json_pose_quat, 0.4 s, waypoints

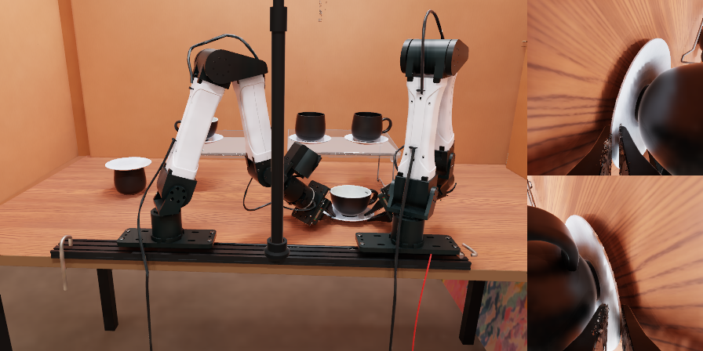R 195 -217 18, 46 66 -60, -35 -48 -80, 8. L 193 -114 18, 46 -66 -60, 35 -49 80, 8. Camera -806 8 443, 95 5 -31, 5 -100 0
{"right": {"position": [0.195, -0.217, 0.018], "rotation": [0.430, -0.851, 0.270, -0.131], "gripper": 0.008}, "left": {"position": [0.193, -0.114, 0.018], "rotation": [0.425, 0.854, 0.268, 0.133], "gripper": 0.008}}

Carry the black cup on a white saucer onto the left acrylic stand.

{"right": {"position": [0.198, -0.191, 0.086], "rotation": [0.445, -0.845, 0.255, -0.156], "gripper": 0.000}, "left": {"position": [0.193, -0.087, 0.090], "rotation": [0.433, 0.848, 0.257, 0.163], "gripper": 0.000}}
